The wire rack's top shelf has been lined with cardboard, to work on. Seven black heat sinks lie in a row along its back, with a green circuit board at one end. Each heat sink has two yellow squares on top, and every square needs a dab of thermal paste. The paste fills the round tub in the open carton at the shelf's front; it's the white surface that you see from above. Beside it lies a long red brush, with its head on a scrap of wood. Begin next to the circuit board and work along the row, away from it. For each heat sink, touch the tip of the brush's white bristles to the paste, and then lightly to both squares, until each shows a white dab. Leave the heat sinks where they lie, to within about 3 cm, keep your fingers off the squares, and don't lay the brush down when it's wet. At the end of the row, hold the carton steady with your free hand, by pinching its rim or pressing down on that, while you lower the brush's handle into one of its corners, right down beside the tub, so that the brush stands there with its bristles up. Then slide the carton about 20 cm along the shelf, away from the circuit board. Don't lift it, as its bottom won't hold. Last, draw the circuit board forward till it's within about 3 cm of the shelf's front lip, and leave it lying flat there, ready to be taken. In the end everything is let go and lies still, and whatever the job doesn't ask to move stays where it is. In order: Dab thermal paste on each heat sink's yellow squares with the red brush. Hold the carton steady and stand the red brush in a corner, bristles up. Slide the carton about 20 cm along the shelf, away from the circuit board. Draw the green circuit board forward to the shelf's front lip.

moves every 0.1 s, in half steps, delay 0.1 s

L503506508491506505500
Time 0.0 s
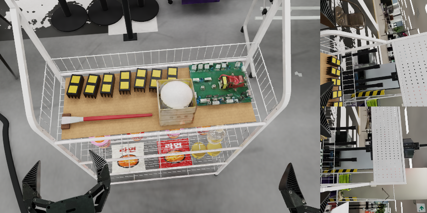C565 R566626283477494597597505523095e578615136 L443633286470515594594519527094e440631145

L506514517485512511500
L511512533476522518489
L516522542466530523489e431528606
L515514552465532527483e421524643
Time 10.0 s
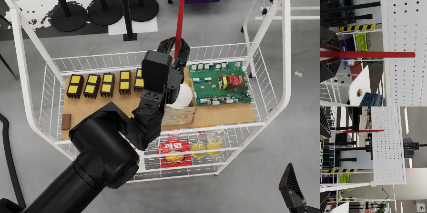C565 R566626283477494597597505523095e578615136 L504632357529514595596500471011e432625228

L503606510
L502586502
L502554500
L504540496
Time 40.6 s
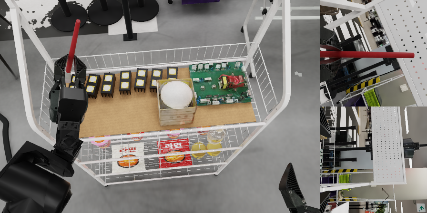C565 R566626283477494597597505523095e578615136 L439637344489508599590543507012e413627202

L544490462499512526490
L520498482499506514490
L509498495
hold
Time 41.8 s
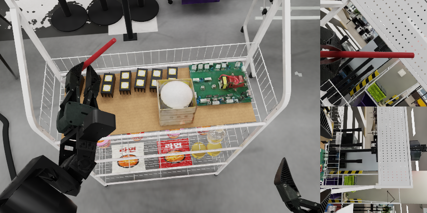C565 R564629287474503597597503526090e582618140 L449634337497504600574567500012e407623201

R446512561478482482478 L545490496508512557490
R445512563476482481484 L549492497508512561490
R447512565476484481478e553564652 L548490499508512563490
R447510565478484482485e539554675 L548490499508514561490
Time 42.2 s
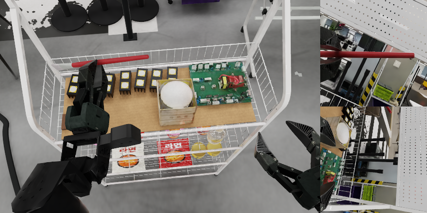C565 R552636301464529589592497538064e598630167 L459630337506497600532595501012e404617209

R447514565476482479478 L544490498508514561490
R449516567474484481485 L542494498508512563490
R451514569476484481478 L543492496510512563490
R451516569476484481484 L543494496510512561490
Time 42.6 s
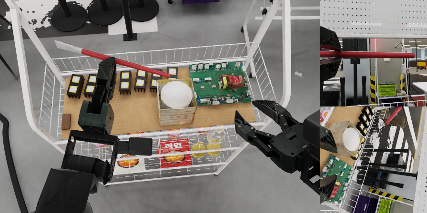C565 R541640314460551576586492551040e600635204 L469627336518495598486599507012e403611217

R451520569474484481478 L541498492516508562490
R449522567472484481485 L541500488522508561490
R457526568472486481481 L546510483522508559490
R466530573470488477487e496390640 L540508480526506557490
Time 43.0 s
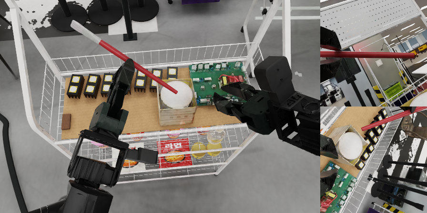C565 R529645327459570558577493563017e596624236 L478625334527490596446581523012e404607223

R469532565474488479489 L542510478526506557490e513502513
R474536558476488481494 L540510482526506557490e509500511
R479540546478490484492 L540510482526506557490
R480538542481492486500 L540508482528506557490
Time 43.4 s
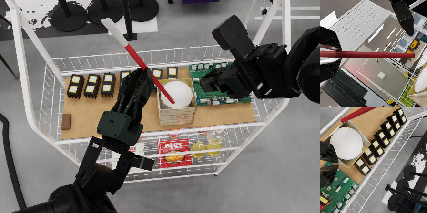C565 R522652338464584540570496571000e591604257 L488626328538485591420544540012e406605226

R486542537481492486500e455416552 L538504484527508553490
R488540535481492486500e443416544 L536504486525506551490
R499530534487494487500 L525500490518504536490
R497526526489496489500 L515500495512502523490
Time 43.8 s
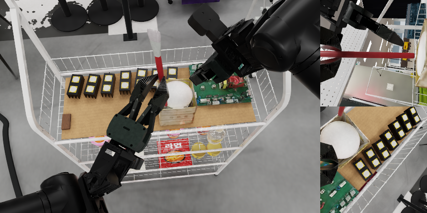C565 R518659344468591528565499576000e582591266 L496627325547483587413509549012e406602229

R503516514495498493500 L506500497505500513490
R505504509
R506502503
hold
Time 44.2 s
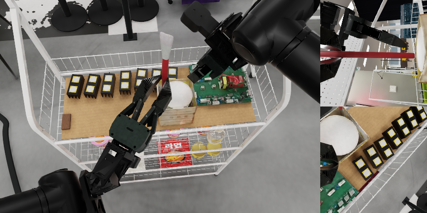C565 R518662346471593524564500577000e575586268 L497627324549484586413500549012e405600230

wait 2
R499510506 L498508502
R499520510 L498514504496500498490
R499522506 L500512502
R502522502 L502504498
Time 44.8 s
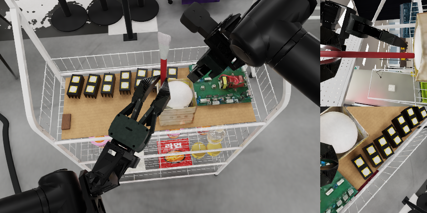C565 R518664348471593525564499577000e574587268 L496628325548485586413502549012e406600230

R500520498
R498518496
R498510498
R500506500
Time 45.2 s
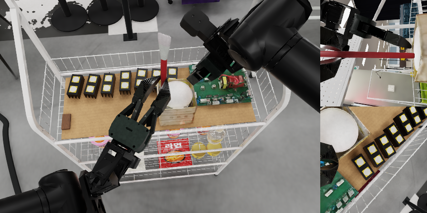C565 R518667348471593525564499577000e573588267 L497628325548485586413502549012e406601230

R500504500
R500504498
R500502496
R500502496
R500504498
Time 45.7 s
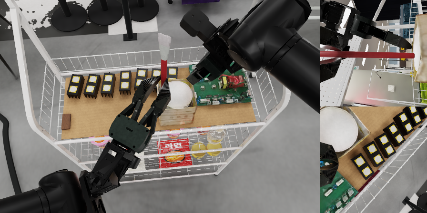C565 R518667348471593525564499577000e573588267 L497628325549485586413502549012e406601230

R500502498
hold
R500506498
R500508498
R500508498
R500508498
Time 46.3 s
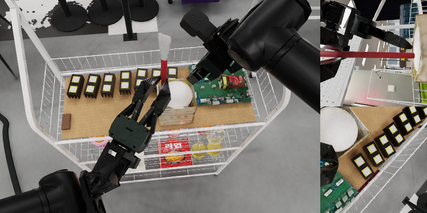C565 R517667348471592525564499577000e573588267 L497628325549485586413502549012e406601230

R500506496
R500506496
R500506496
R500506496
R500506496
R500506496
R500506496 L500506500
R500506496 L500512500
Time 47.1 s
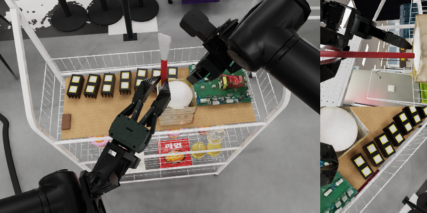C565 R517667348471592525564499577000e573588267 L497629325548485586413502549012e406601230

R500506496 L500520500
R500506496 L502524500
R500506496 L502538498500500502490
R500506496 L504546498502500504490
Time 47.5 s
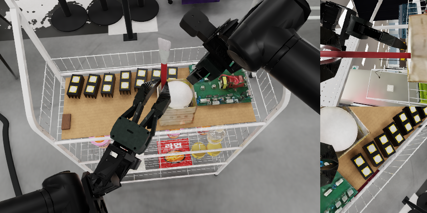C565 R517667348471592525564499577000e573588267 L497634325549485586413502549012e409604230

R500506496 L504558498501500506490
R500506496 L504564498501500506490
R500506496 L504568498499500506490
R500506496 L504566498499500506490
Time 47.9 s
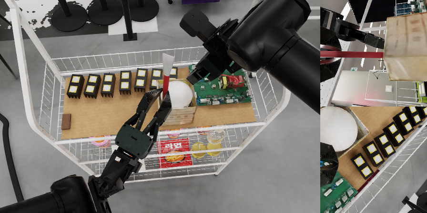C565 R517667348471592525564499577000e573588267 L498644324549486586413498550012e413610230

R500506496 L504556498501498506490
R500506496 L502548498e525534488
R500506496 L500532500e517526488
R500506496 L496522502
